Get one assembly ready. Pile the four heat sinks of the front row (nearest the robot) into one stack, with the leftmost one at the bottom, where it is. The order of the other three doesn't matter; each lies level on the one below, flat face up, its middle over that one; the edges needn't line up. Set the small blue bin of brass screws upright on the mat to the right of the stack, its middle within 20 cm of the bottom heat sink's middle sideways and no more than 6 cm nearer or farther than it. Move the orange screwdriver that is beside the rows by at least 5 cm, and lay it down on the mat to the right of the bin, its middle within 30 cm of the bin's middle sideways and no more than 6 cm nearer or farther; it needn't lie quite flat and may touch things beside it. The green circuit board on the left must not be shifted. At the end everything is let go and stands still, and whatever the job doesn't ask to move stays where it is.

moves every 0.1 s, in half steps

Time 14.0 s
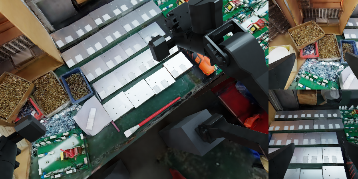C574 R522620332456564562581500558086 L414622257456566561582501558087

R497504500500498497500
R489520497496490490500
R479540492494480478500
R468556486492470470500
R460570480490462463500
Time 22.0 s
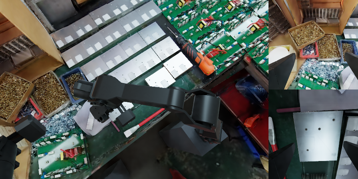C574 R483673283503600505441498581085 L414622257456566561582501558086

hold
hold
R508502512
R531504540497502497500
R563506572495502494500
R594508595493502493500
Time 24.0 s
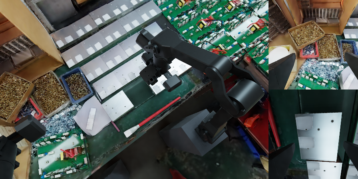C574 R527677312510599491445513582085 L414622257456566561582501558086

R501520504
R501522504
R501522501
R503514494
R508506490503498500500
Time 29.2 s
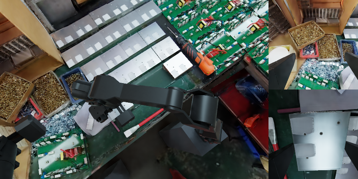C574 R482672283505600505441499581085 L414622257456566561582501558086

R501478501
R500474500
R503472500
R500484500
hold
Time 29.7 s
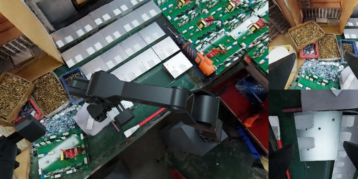C574 R482666283505600505441499581085 L414622257456566561582501558086

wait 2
R504502507
R517506531
R537510564499500496500
R556512592497500494500
R577514609496500493500
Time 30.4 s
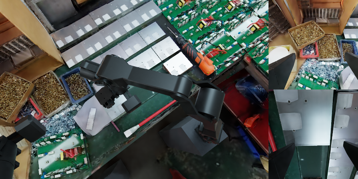C574 R491668297507600503442502581085 L414622257456566561582501558086

R596516615495500494500
R616518616493500495500
R629520607492500497500
R637520592490500495500
R639520573492502497500
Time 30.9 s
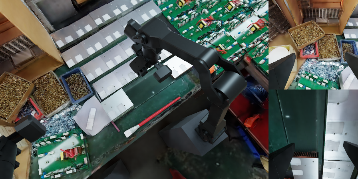C574 R521673323511599496443509581085 L414622257456566561582501558086

R635518556492500500500
R621516538492500500500
R602514523493500501500
R576512512
R548508505496500501500
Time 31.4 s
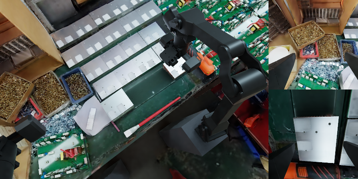C574 R547676331510599491443513581085 L414622257456566561582501558086

R518502499
hold
hold
hold
hold
R500510500
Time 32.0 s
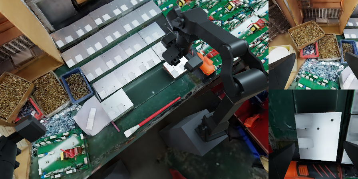C574 R548676331509599490442514581085 L414622257456566561582501558086

R501520499499500496500
R501522499
R500520500
R504512496501500501500
R508508490
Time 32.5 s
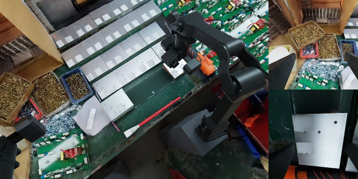C574 R549680330510599490443514581085 L414622257456566561582501558086

R508506490507500505500
R508506490511500506500
R508510490512500508500
R505508493514500509500
R503514494510500508500
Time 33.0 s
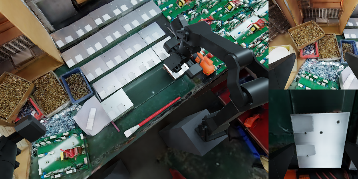C574 R550682329504600500443502582086 L414622257456566561582501558086

R503518494505500506500
R502512496
R500506497501498501484
R501504499500498500484
R501500499499500499488
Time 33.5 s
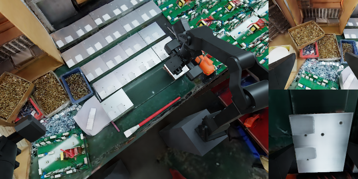C574 R550684329502600502443499582081 L414622257456566561582501558086

R501496499499500499490
R501486499500500500490
R500478500500500500490
R500474500
R499474501
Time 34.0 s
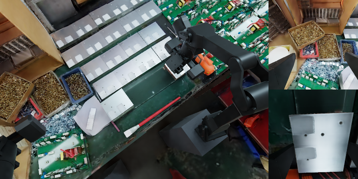C574 R550680328502600501442500582081 L414622257456566561582501558086

R499474501
R500472500
R500484500
R500492500
R501498501
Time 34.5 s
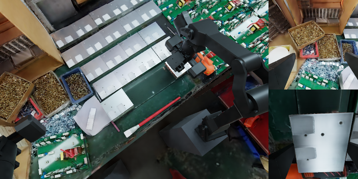C574 R550676328502600501442500582081 L414622257456566561582501558086

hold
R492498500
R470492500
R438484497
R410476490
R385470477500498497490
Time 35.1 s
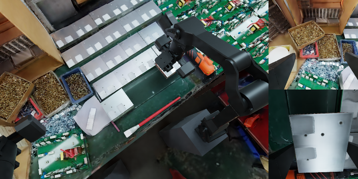C574 R536673327503600501442500581081 L414622257456566561582501558086

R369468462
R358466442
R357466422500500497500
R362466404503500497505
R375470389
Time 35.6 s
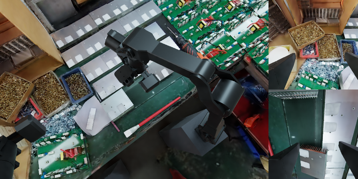C574 R501664308505600503441501581069 L414622257456566561582501558086

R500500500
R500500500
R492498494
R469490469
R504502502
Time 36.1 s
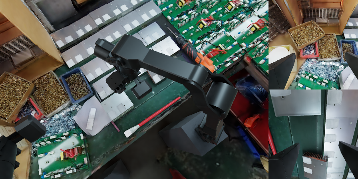C574 R498663305505600503442501581069 L414622257456566561582501558086

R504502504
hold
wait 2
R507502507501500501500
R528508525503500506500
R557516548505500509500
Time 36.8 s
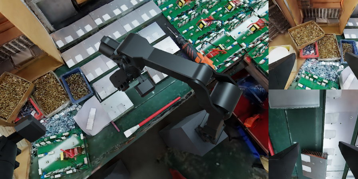C574 R502665309503600505442498581069 L414622257456566561582501558086

R582522563508502512500
R597530563511502512500
R604532555512502511500
R599530540512502508500
R582524528511502506500
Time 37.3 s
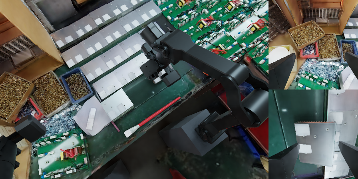C574 R526672322495599514444486582069 L414622257456566561582501558086

R552516515508502503500
R521508505
hold
hold
hold
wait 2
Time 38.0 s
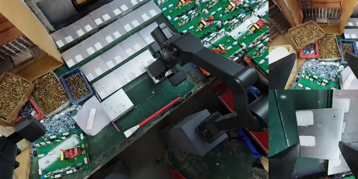C574 R530673323493598516445483582069 L414622257456566561582501558086

R494504500503498500517
R492506500507498502517
R492508500507500502505
R493508501507500502500
R494510503
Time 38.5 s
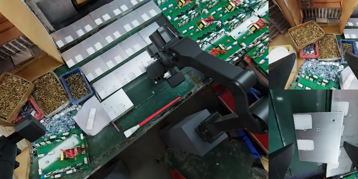C574 R528675323492598521444478580086 L414622257456566561582501558086

R496516504
R500514500
R505512493
R506510492503500500500
R504508496507500505500
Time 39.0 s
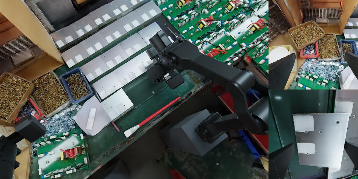C574 R528677323491597523444476579086 L414622257456566561582501558086

R504510496508500506500
R504512496508500506500
R503514500508500506500
R500518503507500505500
R499512501504500502484
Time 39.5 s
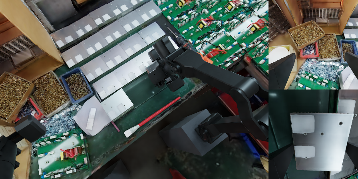C574 R529680323486594530446468578085 L414622257456566561582501558086

R500506500500500500484
R500500500500500500487
R500496500500500500489
R500486500493500495489
R500476500488500492489
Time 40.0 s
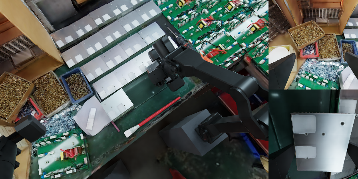C574 R529679322488596527445471579082 L414622257456566561582501558086

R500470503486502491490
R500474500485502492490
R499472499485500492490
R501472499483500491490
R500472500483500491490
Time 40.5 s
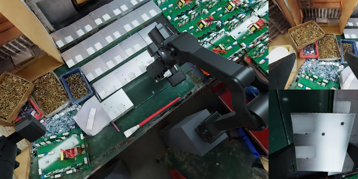C574 R529672322496599513444487582082 L414622257456566561582501558086

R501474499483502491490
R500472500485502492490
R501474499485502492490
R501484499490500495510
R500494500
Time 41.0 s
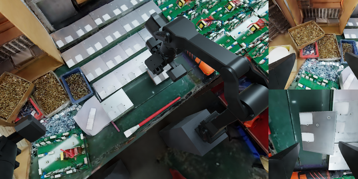C574 R529666322502600503444499583069 L414622257456566561582501558086

hold
hold
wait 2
R501506499510500505517
R502512496518500511517
R504514496519500512505
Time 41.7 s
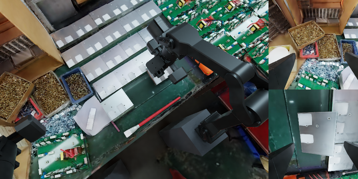C574 R529668322497599510444490582087 L414622257456566561582501558086

R503512497518498511500
R503510497517498509500
R502510496515500508500
R502510496512500508500
R501508499512500508500
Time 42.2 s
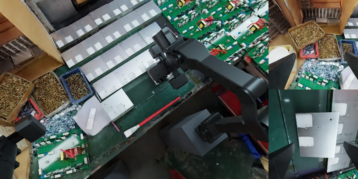C574 R530671321489597522444475579086 L414622257456566561582501558086

R501508499511500506500
R501506499511500506500
R503508497511500506500
R503508497512500508500
R503504497508500503500
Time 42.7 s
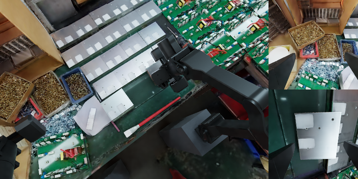C574 R530673320484594531446465577086 L414622257456566561582501558086

R501504499507500505500
R501506499510500505500
R501508499511500506500
R503506497511500506500
R503508497512500508500
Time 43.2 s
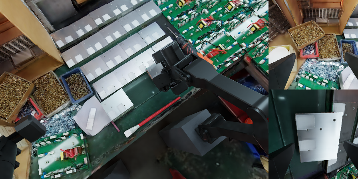C574 R530674320479590539448456573086 L414622257456566561582501558086

R501506499507500505500
hold
hold
hold
hold
R499506501
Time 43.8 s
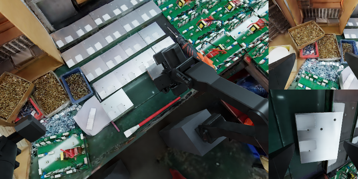C574 R531675320478588541448454572086 L414622257456566561582501558086

R497510506501500501500
R497514508
R498512507
R497508503
R497504506
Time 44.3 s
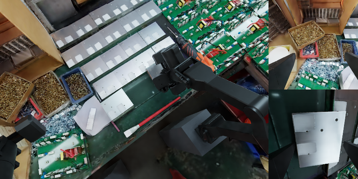C574 R530677321477588542449453572086 L414622257456566561582501558086

R495502507
R497500506499502501500
R497500506496502498500
R495502507493502495500
R497502506494500497500
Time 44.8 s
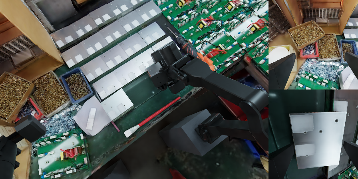C574 R529678322479590538448457574086 L414622257456566561582501558086

R497502506494500497500
R495504507493500495500
R495500507494500497500
R497502506496500498500
R495504507
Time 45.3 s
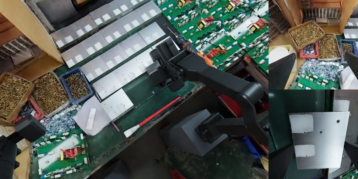C574 R529679323482592534448462576086 L414622257456566561582501558086

R497504506497500497500
R497504506
R497506506
R498506504499500501500
R500504503
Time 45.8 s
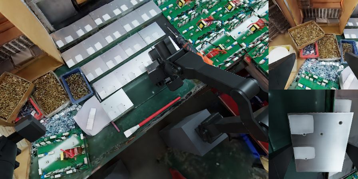C574 R528680324483593532447463577086 L414622257456566561582501558086

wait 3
R499502501
R499504501
R500506500500500500480
R500506500499502499480
R501502501500502500484
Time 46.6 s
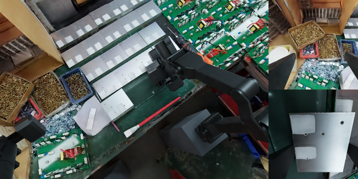C574 R528680324483593532447464577082 L414622257456566561582501558086

R501500501500500500485
R499502501500500500485
R499502501500500500485
R499498501
R499494501
R499488501
R500484500
R500486503
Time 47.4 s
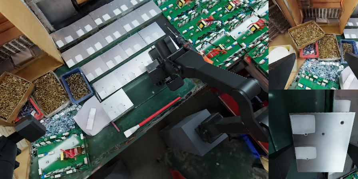C574 R528679324484593531447465577081 L414622257456566561582501558086

R500494503
hold
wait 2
R500490500494500497490
R500480497486498491490
R501474499482498489490
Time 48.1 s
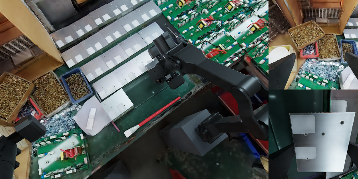C574 R528676324487596526446471579081 L414622257456566561582501558086

R502476496481498488490
R503476497482500489490
R502476496482500489490
R503476497484500488490
R501476499482498486490
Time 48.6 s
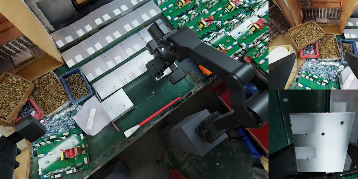C574 R529670323497599511443489581081 L414622257456566561582501558086

R503476497481498488490
R503476497481500488490
R501484499489500494490
R500496500
hold
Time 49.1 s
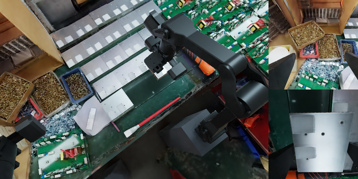C574 R529666323503600501442501582081 L414622257456566561582501558086

hold
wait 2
R490498495
R467496487
R435494473500498497490
R409492459
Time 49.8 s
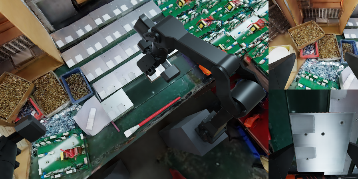C574 R520665319504600501441501581081 L414622257456566561582501558086

R392492441
R383492422500498497490
R383492404
R392494393503498497490
R409494391503500497490
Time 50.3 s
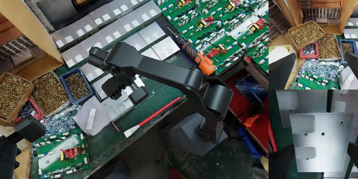C574 R492664297506600503440501580081 L414622257456566561582501558086

R428496400503500497490
R449498420
R470498449501500499490
R488500481
hold
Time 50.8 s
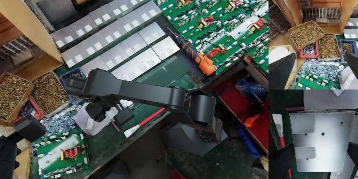C574 R483664282508600504440501580081 L414622257456566561582501558086

hold
hold
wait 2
R500510500
R500520500
R500516500
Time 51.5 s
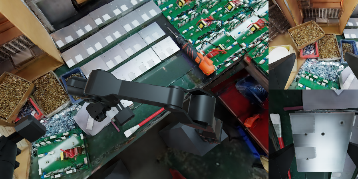C574 R483666283508600504440501580081 L414622257456566561582501558086

R501510501
R500508500
R501506501500500500514
R503502500500500500505
R500496500
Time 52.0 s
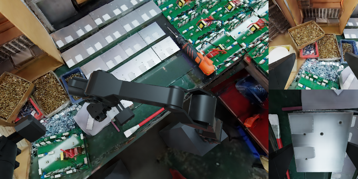C574 R482667283507600505440500580085 L414622257456566561582501558086

R501492499
R500482497
R501478499
R501474499498514504460
R500472500497528511460
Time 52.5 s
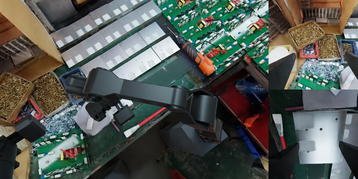C574 R483661283505600504444500583059 L414622257456566561582501558086

R500472500495538513462
R500474500494538514484
R500486500497522508505
R500496500499508501500
hold
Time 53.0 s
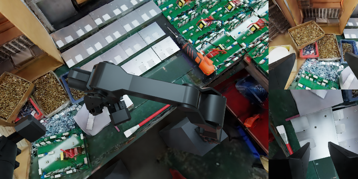C574 R482657283499600501463498593031 L414622257456566561582501558086

hold
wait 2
R500502500500502500500
R493504507500508503500
R482506510501518507500
R472508517502528511500
